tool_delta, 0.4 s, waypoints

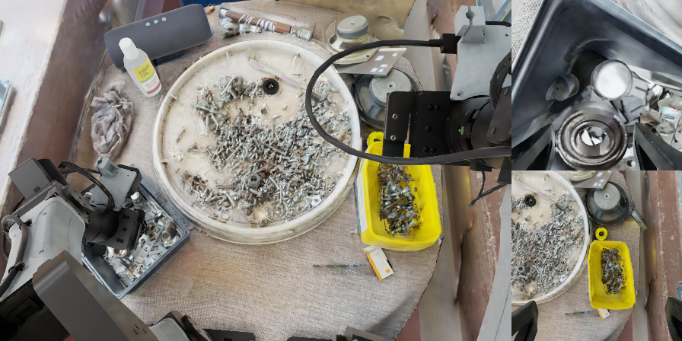R 188 401 200, 4 88 47, 100 -1 -7, 98. L -264 693 165, 7 97 24, 97 -1 -25, 63. Camera 718, -4 93 35, 100 4 0

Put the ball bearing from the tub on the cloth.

R500500500 L502500499501500501476
